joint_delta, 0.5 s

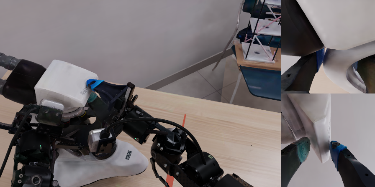R joints 50 3 -68 59 -34 -16 20, 368 186 337, 36 91 21, 5 -24 97, 26. L joints 11 -27 -4 110 9 18 28, 351 306 271, 91 40 -11, 28 -80 -52, 29. Camera -4 -9 798, 63 15 -76, 23 -97 0

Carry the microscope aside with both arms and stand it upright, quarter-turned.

R465525516494528440583474 L484514559510608536517471
